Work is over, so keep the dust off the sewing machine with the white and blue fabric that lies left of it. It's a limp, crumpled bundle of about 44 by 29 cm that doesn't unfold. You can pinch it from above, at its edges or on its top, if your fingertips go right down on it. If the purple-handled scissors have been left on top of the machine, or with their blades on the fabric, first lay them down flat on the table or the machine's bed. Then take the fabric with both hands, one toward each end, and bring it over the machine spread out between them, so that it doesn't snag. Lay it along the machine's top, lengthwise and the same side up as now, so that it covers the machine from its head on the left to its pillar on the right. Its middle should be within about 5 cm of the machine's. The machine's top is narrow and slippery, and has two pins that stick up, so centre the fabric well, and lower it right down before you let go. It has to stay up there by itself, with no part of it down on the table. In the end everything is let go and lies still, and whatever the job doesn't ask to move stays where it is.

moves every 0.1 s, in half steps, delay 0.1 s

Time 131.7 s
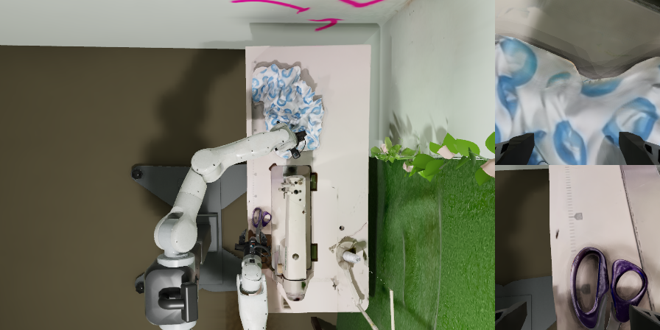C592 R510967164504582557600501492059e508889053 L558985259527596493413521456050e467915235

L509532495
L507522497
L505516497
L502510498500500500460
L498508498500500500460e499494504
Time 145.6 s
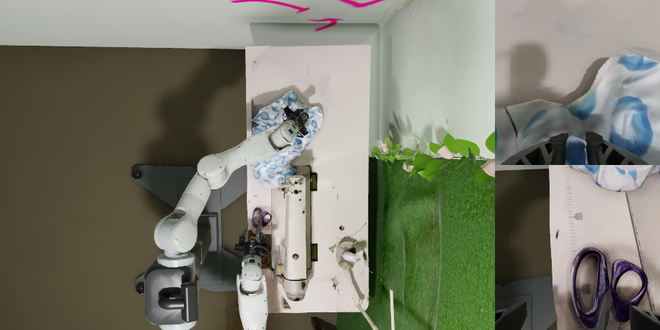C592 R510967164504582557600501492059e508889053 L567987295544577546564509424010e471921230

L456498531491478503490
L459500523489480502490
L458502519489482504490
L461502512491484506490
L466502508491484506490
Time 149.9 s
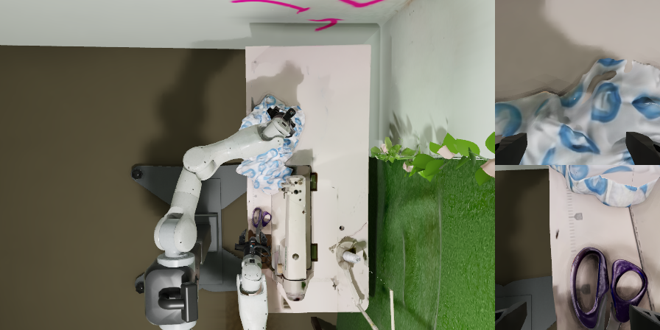C592 R510967164504582557600501492059e509889054 L547974287525591532563510423059e460912239

R502502513 L492478511519572532500e513362533
R503506529502506498500 L490482510520584538500e523376518
R507508542504508499500 L481482515520594546500e527392509
R502514559506508501500 L472480521521604552500e524408502
R508514570506512501500 L463476524523610557500e522424500
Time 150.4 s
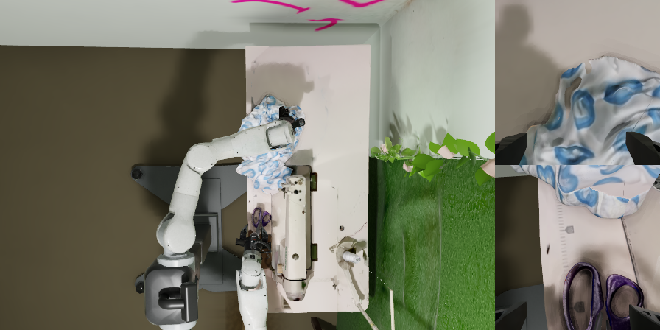C592 R513968171509581558599499485059e510893060 L552971285526591531516528405059e463894243

R503516578506512501500 L459478525524614559500e519438497
R502516580506512501500 L458482521526616561500e519452495
R502516580506512501500e497554564 L459488515524614559500e517464495
R502516580506512501500e491554563 L465492514519604552500e515478495
R499520577506512503500 L482496509513586539500
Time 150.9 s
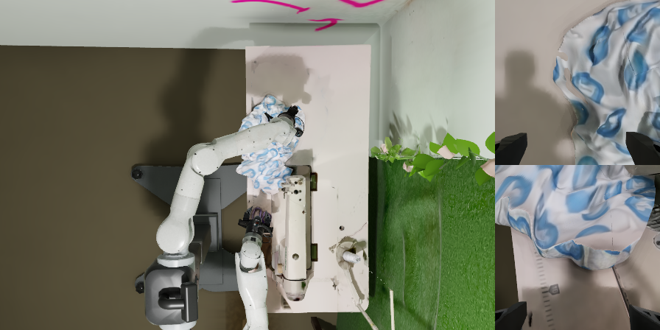C592 R517972190518578561596500472059e510902075 L547968288516595528429531436059e467885243

R500518579506512501500 L500500502509576528500
R502512571506510501500 L502502500510574526500
R499510563506508501500 L500502502510572526500
R500508545504506501500e485528538 L500502500508570526500
R496506532502504500500e487524526 L500502502508566524500
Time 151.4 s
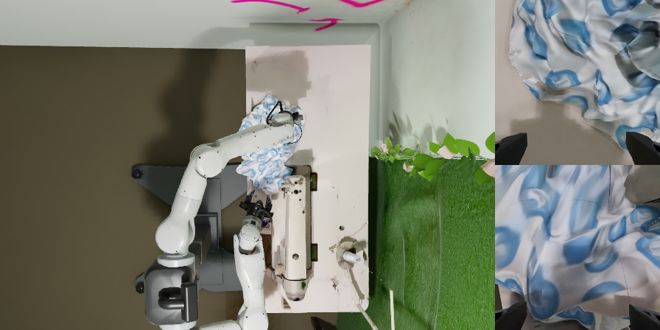C592 R519975205523575562593501464059e508909088 L547969289511596526401511501059e470883242

R495506515 L502500502505548515500e504508499
R495502507 L502500500504532511500e502510500
L500502498501514504500
hold
hold
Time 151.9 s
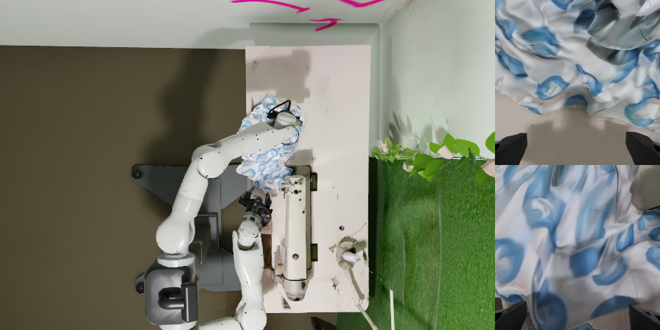C592 R518976207524575562593501463059e506911092 L547969289509596527404502527059e471884241

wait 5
R510506510495498503494 L494524499500502502494
R521514520489498506494 L486546500500504502494
R521512522489500504493 L483556503500504502493
R512510522493500503500 L487556506
R505512517 L492552511
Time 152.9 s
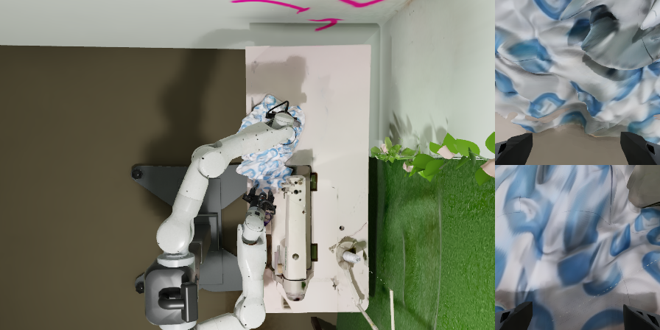C592 R522978211521579557593502463050e505910098 L546978290511596526404503529051e472887240

R504514511 L498550510
R502516513 L500544512
R502520514 L498538510
R502520514 L498530510
R502520514 L499528508
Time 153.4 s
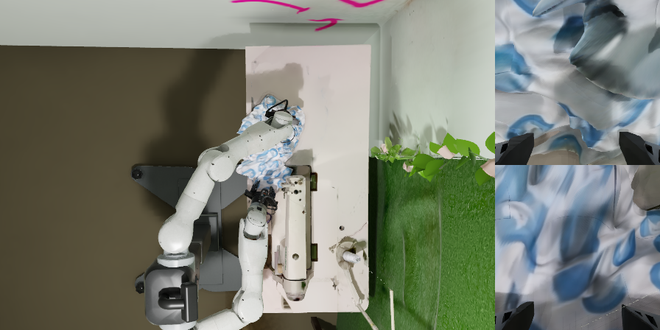C592 R524983214521580557593502463050e503911102 L546988292510596526404502529051e477892237

R500516512e488516512 L499520506
R499512508e488516508 L500514502
R495508503500500502460 L500508500500502502460
R496504501500498502460 L500504498500502502460
R496504499500498502463 L501504496500500500463
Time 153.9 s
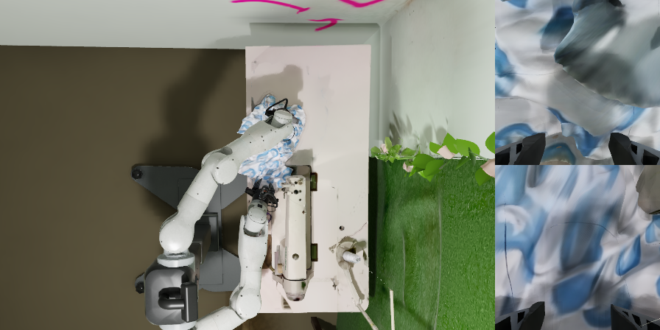C592 R524984216521579557593502463037e501913105 L546991293510596526404502529024e480895235

R498504498500500500463 L497504493498500502476
R498504498498500500464 L497504493498502502477
R496504497 L497504495500502502477
R498504498 L499504496
R498504498 L499502496
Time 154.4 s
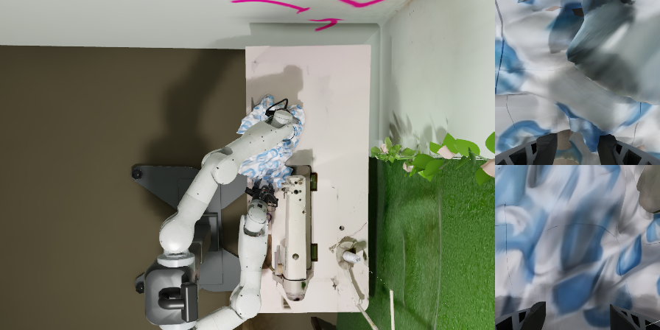C592 R524985216521580557593502463036e501913105 L546991293510596526404502529023e480895235

hold
hold
hold
hold
R490484498 L490480498
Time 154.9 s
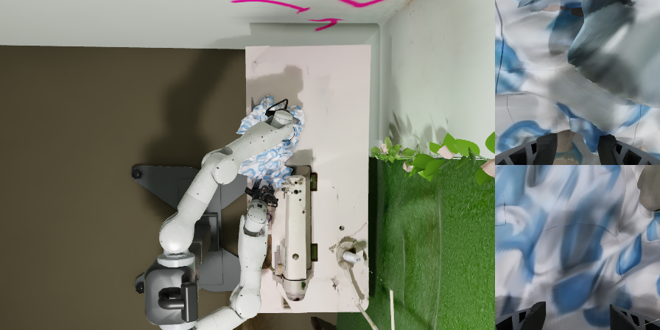C592 R524985216521580557593502463036e501912104 L546991293510596526404502530023e478894237

R481468495 L480460497
R475450494 L474438497
R473442491502498498479 L472426495501496496483
R480428488504498499484 L473412491499496496484
R482418485504498499484 L478404486499498496484
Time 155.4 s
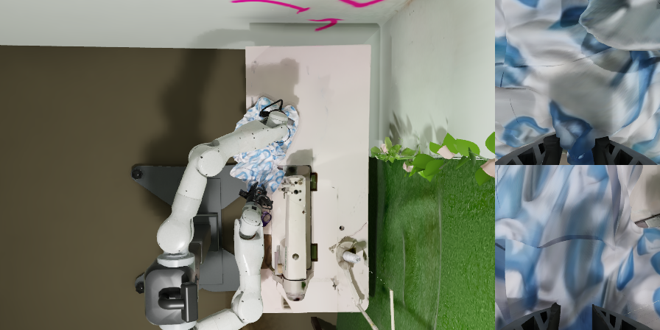C592 R516974213519581556594503465016e504911100 L537978290507596526404499528017e466887243

R493406481502498498484 L491392484501496494490
R500400480 L497388485501494494490
R510394479503498496490 L502386486501496492490
R512392478e525430472 L504386487501496494490
R515394470503498496490e526418466 L506390479501496494490
